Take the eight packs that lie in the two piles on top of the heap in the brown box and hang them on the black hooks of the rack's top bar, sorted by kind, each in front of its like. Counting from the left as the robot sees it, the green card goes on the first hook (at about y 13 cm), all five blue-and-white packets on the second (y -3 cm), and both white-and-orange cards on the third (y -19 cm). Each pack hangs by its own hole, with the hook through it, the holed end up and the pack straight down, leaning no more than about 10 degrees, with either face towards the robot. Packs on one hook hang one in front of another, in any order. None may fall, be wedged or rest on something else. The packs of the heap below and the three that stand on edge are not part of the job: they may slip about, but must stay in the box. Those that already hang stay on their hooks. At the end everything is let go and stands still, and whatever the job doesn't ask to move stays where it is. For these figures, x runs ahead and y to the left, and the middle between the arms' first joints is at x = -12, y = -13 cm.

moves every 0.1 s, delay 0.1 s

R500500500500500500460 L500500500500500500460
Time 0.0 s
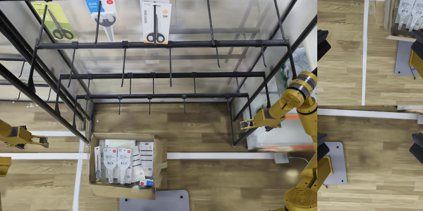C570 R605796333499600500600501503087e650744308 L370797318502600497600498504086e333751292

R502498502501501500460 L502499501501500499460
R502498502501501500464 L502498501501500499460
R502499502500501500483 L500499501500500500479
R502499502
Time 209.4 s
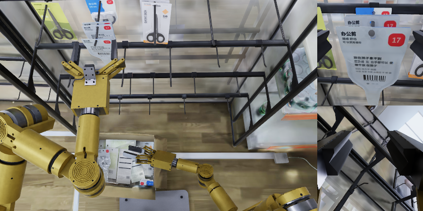C570 R463827319406519528467429437043e585790237 L460666368496518598600500504090e407666305

L501499494503500500500
L501497488506500500500
L503497486506500501500
L503497486506500501500
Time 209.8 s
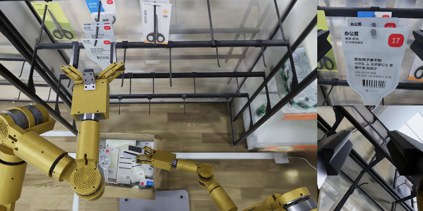C570 R463827319406519528467429437043e585790237 L460665364496512599600499504090e408666304

L503498486507500501500
L502498486507500501500e503492493
L502499493503500501460e499488493
L500496498501500501460
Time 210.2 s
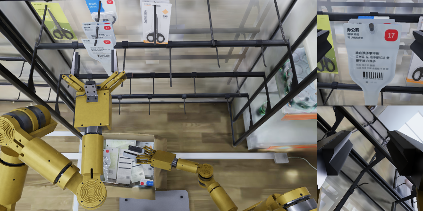C570 R463827319406519528467429437043e585790237 L461665359496504600600499504080e410666303

L499499501501500500460
L500500501500500500474
L500500501500500500491e495492496
L500500501e495490495
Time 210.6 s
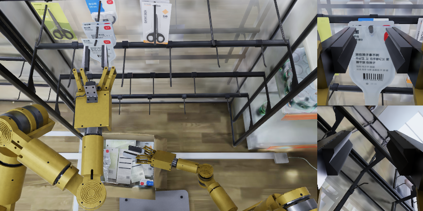C570 R463827319406519528467429437043e585790237 L461665360496504600600499504034e409664302

L498497505
L500500509
L499502512
L498502512
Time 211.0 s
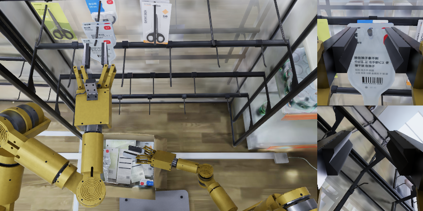C570 R463827319406519528467429437043e585790237 L461664362496503600600500504034e407663302

L498502512
L499502512
L499502513
L498502515
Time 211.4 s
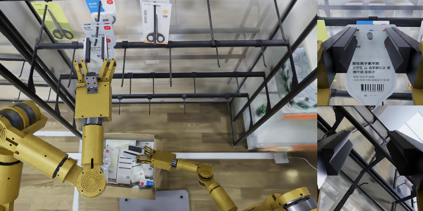C570 R463827319406519528467429437043e585790237 L460664367496503600600500504034e405663303

L498502512
L498502511
L499503513
L499503511
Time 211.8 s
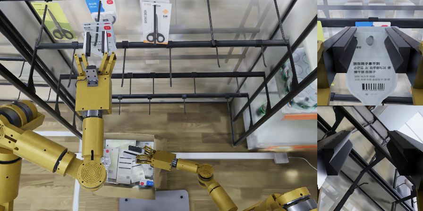C570 R463827319406519528467429437043e585790237 L460664372496502600600500504034e404664304

L499501500
L500500491
L502499487
L503498486
